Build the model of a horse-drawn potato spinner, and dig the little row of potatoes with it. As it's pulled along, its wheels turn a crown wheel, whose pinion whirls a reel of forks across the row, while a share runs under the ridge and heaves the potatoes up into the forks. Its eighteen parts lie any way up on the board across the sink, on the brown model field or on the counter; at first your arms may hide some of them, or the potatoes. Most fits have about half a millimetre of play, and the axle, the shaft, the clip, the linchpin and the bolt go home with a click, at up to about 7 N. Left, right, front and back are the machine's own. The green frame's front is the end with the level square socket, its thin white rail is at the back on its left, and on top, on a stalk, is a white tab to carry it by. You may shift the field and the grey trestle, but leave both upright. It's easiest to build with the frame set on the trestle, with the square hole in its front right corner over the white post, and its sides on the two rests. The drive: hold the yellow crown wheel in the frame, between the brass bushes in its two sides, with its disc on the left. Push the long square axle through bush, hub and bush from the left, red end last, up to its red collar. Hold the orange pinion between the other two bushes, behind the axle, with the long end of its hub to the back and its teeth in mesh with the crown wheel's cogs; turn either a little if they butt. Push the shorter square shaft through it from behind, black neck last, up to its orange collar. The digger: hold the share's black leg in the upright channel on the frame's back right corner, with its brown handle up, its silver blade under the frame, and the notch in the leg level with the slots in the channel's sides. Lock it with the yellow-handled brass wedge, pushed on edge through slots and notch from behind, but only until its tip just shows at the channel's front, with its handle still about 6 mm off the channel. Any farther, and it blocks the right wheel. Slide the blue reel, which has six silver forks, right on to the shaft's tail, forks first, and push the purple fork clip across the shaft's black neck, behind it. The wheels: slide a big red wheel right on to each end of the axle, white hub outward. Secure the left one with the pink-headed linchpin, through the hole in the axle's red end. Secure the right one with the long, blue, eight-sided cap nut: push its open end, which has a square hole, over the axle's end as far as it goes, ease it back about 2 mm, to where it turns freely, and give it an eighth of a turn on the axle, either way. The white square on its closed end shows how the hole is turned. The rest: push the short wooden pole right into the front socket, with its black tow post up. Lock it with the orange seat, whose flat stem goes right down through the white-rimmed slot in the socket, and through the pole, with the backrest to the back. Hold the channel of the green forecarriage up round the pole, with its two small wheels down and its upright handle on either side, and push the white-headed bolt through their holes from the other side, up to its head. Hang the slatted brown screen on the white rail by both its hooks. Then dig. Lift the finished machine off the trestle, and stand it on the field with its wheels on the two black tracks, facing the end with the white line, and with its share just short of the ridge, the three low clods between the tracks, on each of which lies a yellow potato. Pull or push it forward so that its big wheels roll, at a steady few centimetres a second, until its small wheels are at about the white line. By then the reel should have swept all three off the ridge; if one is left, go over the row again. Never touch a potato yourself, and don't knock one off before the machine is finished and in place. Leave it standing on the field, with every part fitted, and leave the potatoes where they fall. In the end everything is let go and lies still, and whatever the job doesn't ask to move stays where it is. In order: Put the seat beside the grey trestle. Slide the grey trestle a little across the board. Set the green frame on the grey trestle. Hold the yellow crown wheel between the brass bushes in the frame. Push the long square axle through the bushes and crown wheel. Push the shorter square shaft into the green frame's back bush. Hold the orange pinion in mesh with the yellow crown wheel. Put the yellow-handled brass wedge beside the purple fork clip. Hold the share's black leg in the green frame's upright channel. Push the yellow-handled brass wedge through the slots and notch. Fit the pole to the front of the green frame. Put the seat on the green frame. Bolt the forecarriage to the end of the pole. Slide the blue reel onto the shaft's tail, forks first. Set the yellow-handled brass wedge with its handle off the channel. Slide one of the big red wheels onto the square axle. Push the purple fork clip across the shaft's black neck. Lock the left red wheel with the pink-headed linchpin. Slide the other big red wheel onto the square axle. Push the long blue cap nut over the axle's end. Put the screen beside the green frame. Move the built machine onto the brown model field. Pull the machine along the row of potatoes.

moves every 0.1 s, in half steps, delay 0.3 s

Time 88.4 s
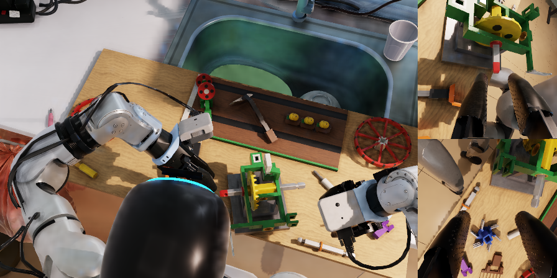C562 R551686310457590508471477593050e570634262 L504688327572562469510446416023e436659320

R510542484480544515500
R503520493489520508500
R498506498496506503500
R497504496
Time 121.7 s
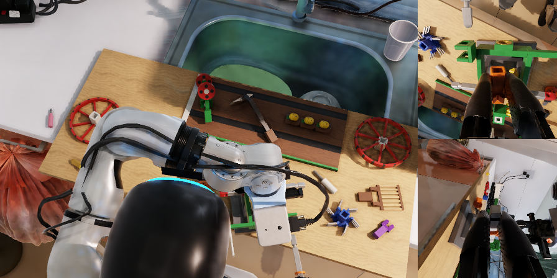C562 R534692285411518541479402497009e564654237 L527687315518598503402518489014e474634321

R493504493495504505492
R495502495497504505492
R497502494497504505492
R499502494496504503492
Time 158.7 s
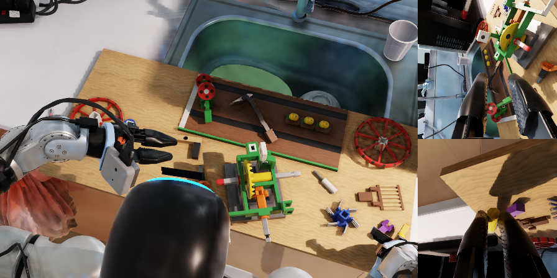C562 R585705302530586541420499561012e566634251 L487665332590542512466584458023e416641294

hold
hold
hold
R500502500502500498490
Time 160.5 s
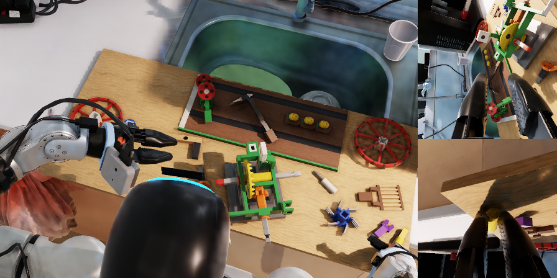C562 R586709302534583544421500561012e568634254 L487665332590542512466584458023e416641294

hold
hold
hold
R500500500500500500520
R500500500500500500520
R500500500500500500514
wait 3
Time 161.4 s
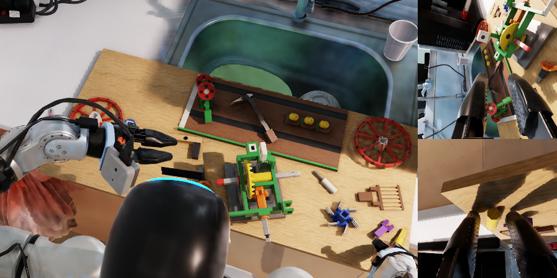C562 R586710302534583544421500561029e568634254 L487665332590542512466584458023e416641294

hold
R497492494
R492482491
R487466492504502501500
R483454497506502501500
R495458531519512507500
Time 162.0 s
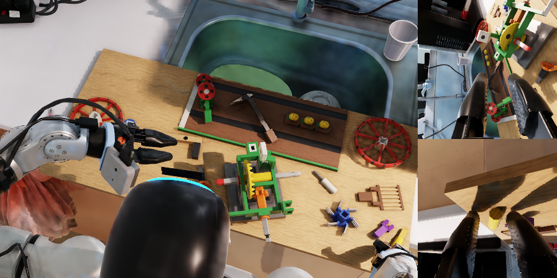C562 R586709301534583544421501561030e568634254 L487665332590542512466584458023e416641294

R507458580536520510500
R527460625555536515500
R539470625558548519500
R540472623557554527519
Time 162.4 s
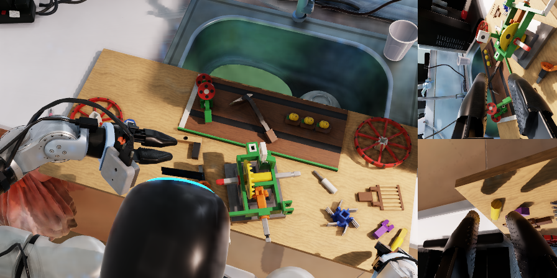C562 R584704301534582545424496565030e565631251 L487665332590542512466584458023e416641294

R545468614556558531519
R536468610551560540510
R524464610550558545500
R509466604547556551500
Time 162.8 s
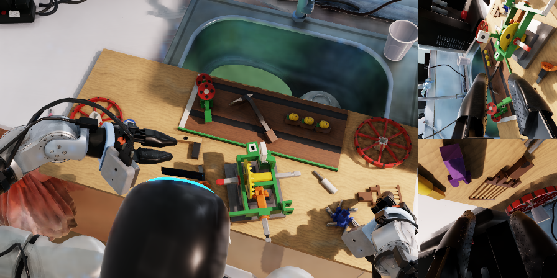C562 R588700324537570561444464575044e570636263 L487665332590542512466584458023e416641294

R496468600544554556500
R477472595537552563500
R462478589531548568500
R441480583524544571500
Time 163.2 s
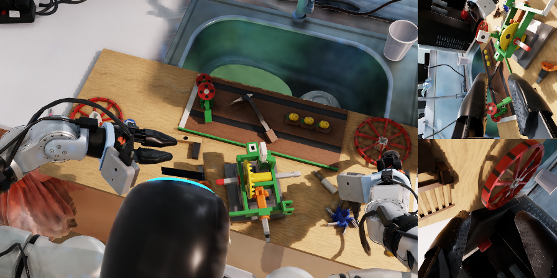C562 R589699339540565565478438575049e571639276 L487665332590542512466584458023e416641294

R426484579520538574500
R402484573513532577500
R387482567507528580500
R373478555499520579500
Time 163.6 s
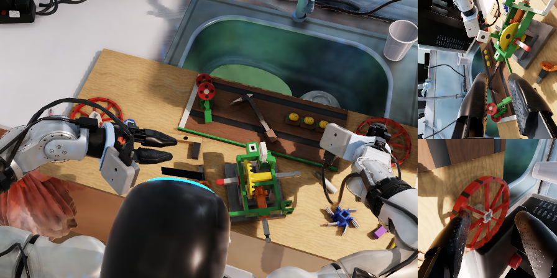C562 R580699356531570564531429563049e568644288 L487665332590542512466584458023e416641294

R364470549496516578500
R360460537494510572500
R355458528491504568500
R360454523490500564500
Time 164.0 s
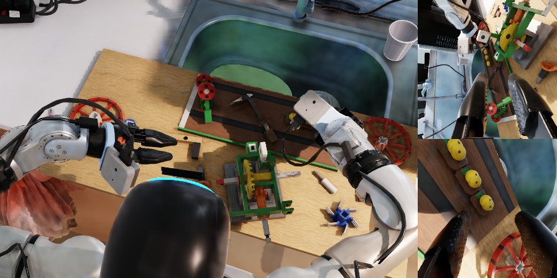C562 R559701365506580560568453556049e563648297 L487665332590542512466584458023e416641294

R364454522492500560500
R416458518496500539500
R462464514501500520500
R488466512507500507500
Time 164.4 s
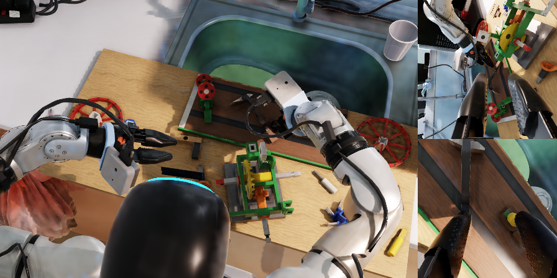C562 R537700368479582553581484556049e557649304 L487665332590542512466584458023e416641294

R488468512507498505500
R486468512507498505500
R490472512507500503500
R491478508507498503500
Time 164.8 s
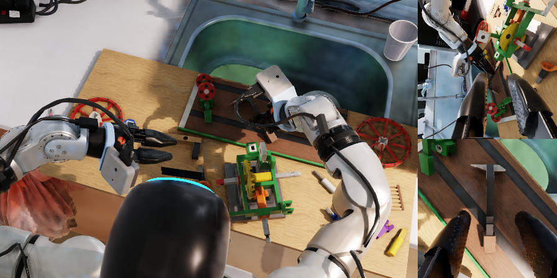C562 R528698368467580550583500555049e554650306 L487665332590542512466584458023e416641294

R492488503
R496492503
R501494504
R500496502
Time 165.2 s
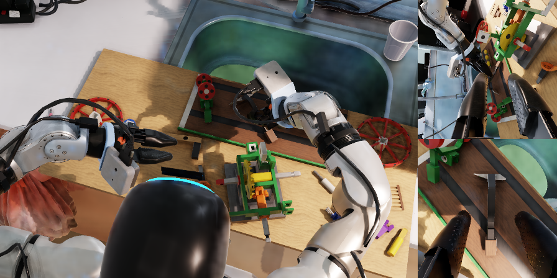C562 R527696369466579551583500556049e554649306 L487665332590542512466584458023e416641294

hold
hold
hold
R498504502498500500481
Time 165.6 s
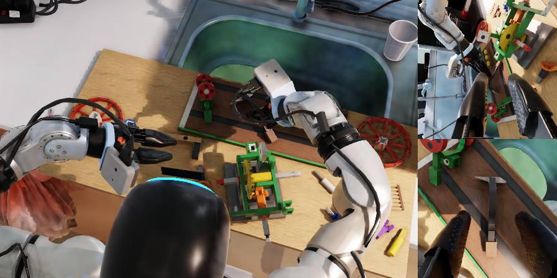C562 R526695370465578552583499556049e554649306 L487665332590542512466584458023e416641294

R497508507498502500481
R494520513498502498490
R490528516496500499500
R492532515
R498528514
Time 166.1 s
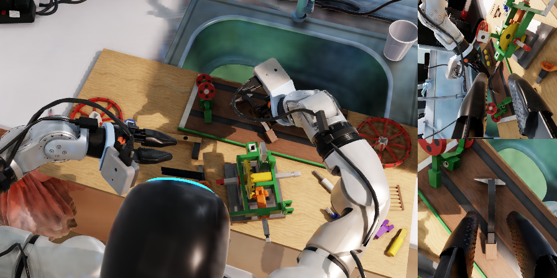C562 R526695370465578552583500556032e554649307 L487665332590542512466584458023e416641294

R500524512
R501520506
R503518506
R499520504
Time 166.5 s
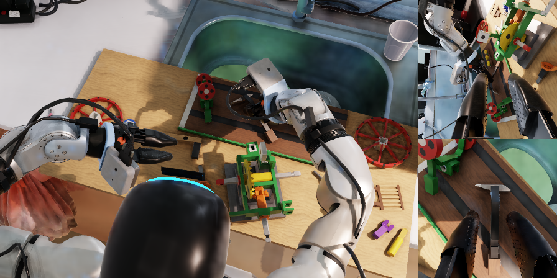C562 R523699374464578551583501556031e549651310 L487665332590542512466584458023e416641294

R499522504
R499522506
R500520502
R504514499497500496469
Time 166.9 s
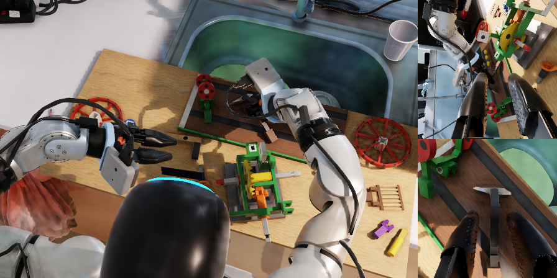C562 R523700375465578551583501555031e547652311 L487665332590542512466584458023e416641294

R506510497497500496469
R503512495495498497484
R503512495497498496492
R503512495497498494492
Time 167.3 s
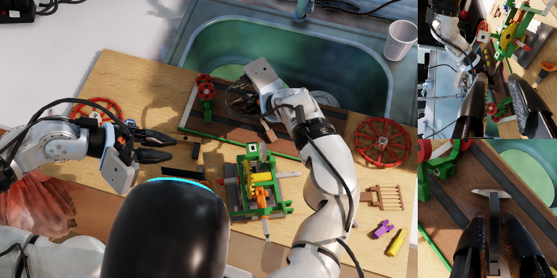C562 R522702376465578552583501555012e545653311 L487665332590542512466584458023e416641294

R501510494497500496492
R503510493
R501510494
R501510494
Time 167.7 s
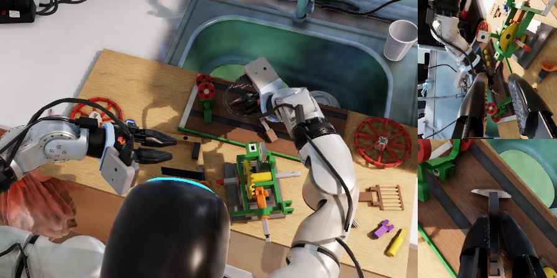C562 R522702377464578552583501556009e545653312 L487665332590542512466584458023e416641294

R503508495
R503508495
R503510495
R501508494
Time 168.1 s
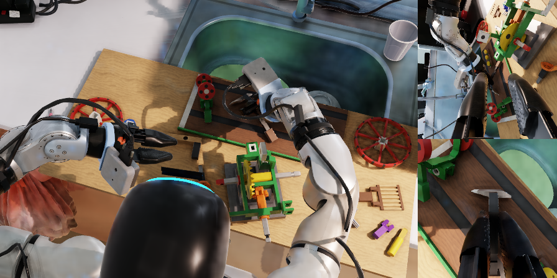C562 R522702377465578552583500556009e545653312 L487665332590542512466584458023e416641294

R501508494
R501508496
R503508495
R503508495
R501498496 L500498502508498499500
R503488495 L500496502517496495500
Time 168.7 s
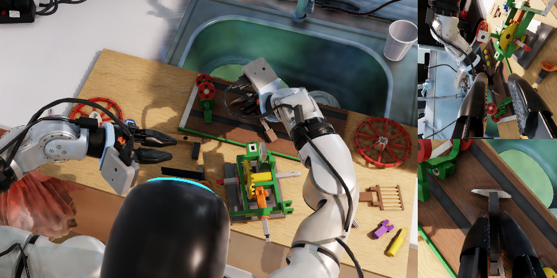C562 R522702377465578552583500556009e545653312 L487665332590542512466584458023e416641293

R501460494496498503492 L499492504537490492500
R499434496499498506492 L499488506551488488500
R487402492506492523492 L499486506563484486518
R475384484508484539492 L501488504566484485518
R463370472511476557492 L499486504570482484509
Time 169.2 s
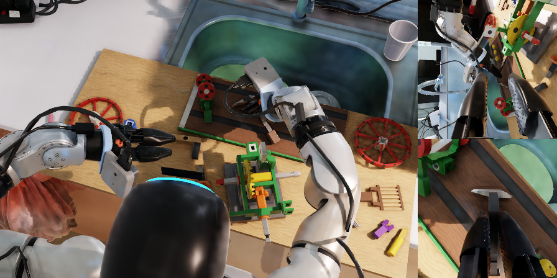C562 R523700375467580549583501555009e546651311 L487664334591535523472591469023e415640290

R454362465513470569492 L501484504572484484500
R449356462515468577492 L501484504572482484500
R451354459517466578492 L499482504572482484500
R443372459513466577492 L498480502570484484500
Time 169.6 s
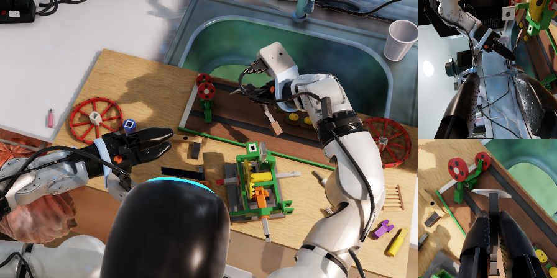C562 R521683371446570547577518561009e552646308 L486661335590513543484599505040e415639285

R434388458510466575492 L498478502568484485500
R414418459500468573492 L498482498545488491500
R400440460493468570492 L497486496524494496500
R399436466478470566492 L499490494508500499500
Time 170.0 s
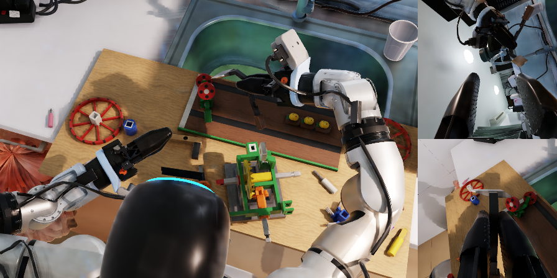C562 R513664364414537536551544574009e556646305 L486658337584485552490590542040e415641289

R413422476470474562492 L503496491
R433414485458478553492 L503498491
R446408491455482548492 L505498493
R473430496471490531492 L505498493
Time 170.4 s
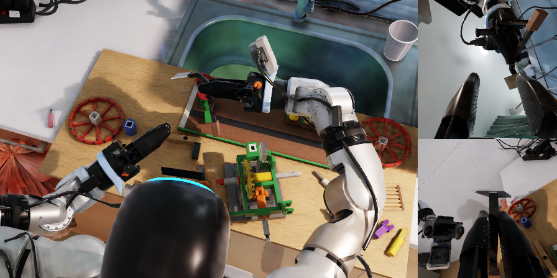C562 R495656357402504517515566573009e552652308 L486657338581475553491584554040e415644293

R494456499489496518492 L503498495
R504472501501500508492
R500474498505500507492
R500476498505500507492
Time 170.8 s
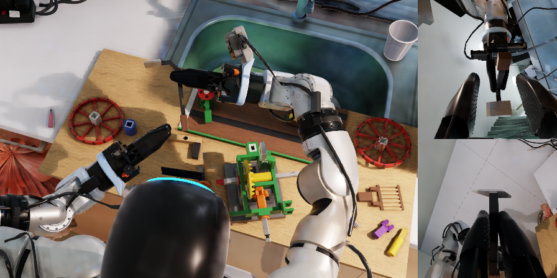C562 R486646355402485509493583555009e544651312 L486656337581475552491583554040e415644293

R499476496505500507492
R502484502505500503492
R500488500
hold
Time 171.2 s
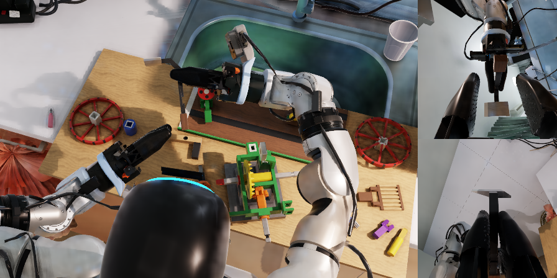C562 R486645355402484509491583555009e544650312 L486656337582475552491583554040e415644293

R498504498
R498504498
hold
hold
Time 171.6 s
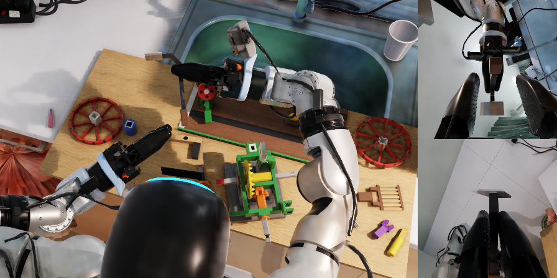C562 R487643355402482509490582556009e544650312 L486656337582475552491583554040e415644293

hold
hold
hold
L505500503500500500495
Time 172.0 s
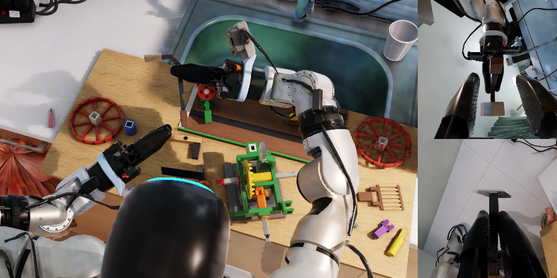C562 R487643355402482509490582556009e544650312 L486656337582475552491583554040e415644293

L509498507500498502495
L518494511
L523490515
L518492511
L512492514
L510494514
